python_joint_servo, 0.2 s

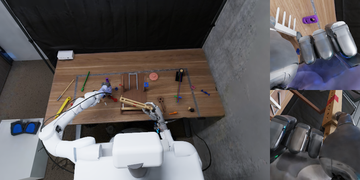R joints -95 -14 -6 -104 -8 43 -6, 360 -75 193, 37 93 0, -93 37 1, 27, tips -60 -148 236, -58 -183 236, -27 -148 136, -6 -149 133, 15 -156 127. L joints 26 65 52 -110 91 -19 -16, 587 248 61, 57 49 -66, 66 -75 1, 50, tips -58 144 230, -59 205 231, -23 156 128, -4 159 124, 14 165 116. Camera -113 17 1304, 48 -2 -87, -4 -100 0
right.servo_j([-1.659, -0.245, -0.110, -1.808, -0.146, 0.747, -0.107])
right.gripper.move(0.027)
right.move_thumb(-0.060, -0.148, 0.236)
right.move_index(-0.058, -0.183, 0.236)
right.move_middle(-0.027, -0.148, 0.136)
right.move_ring(-0.006, -0.149, 0.133)
right.move_little(0.015, -0.156, 0.127)
left.servo_j([0.460, 1.143, 0.912, -1.918, 1.582, -0.327, -0.286])
left.gripper.move(0.050)
left.move_thumb(-0.058, 0.144, 0.230)
left.move_index(-0.059, 0.205, 0.231)
left.move_middle(-0.023, 0.156, 0.128)
left.move_ring(-0.004, 0.159, 0.124)
left.move_little(0.014, 0.165, 0.116)

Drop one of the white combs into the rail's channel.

right.servo_j([-1.603, -0.334, -0.116, -1.764, -0.024, 0.772, 0.002])
right.gripper.move(0.000)
right.move_index(-0.058, -0.184, 0.236)
left.servo_j([0.445, 1.213, 0.871, -1.989, 1.436, -0.398, -0.260])
left.gripper.move(0.004)
